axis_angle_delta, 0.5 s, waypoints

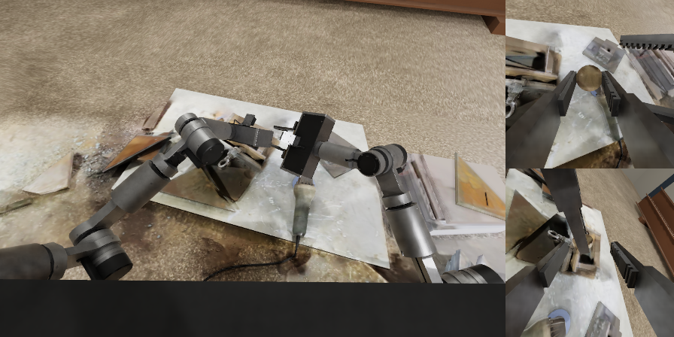R 647 -55 350, 68 56 -47, 71 -37 60, 48. L 662 -27 332, 53 -52 -66, -49 -83 26, 27. Base. Camera 148 -1 874, 59 1 -81, 1 -100 -1

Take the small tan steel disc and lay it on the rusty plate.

right position: 1.9 2.2 -2.1; rotation: -0.29 0.92 0.25 0.7; gripper: 1.4
left position: 0.2 0.0 0.2; rotation: -0.19 -0.94 0.27 0.3; gripper: 1.4
base: 0.0 0.0 0.0
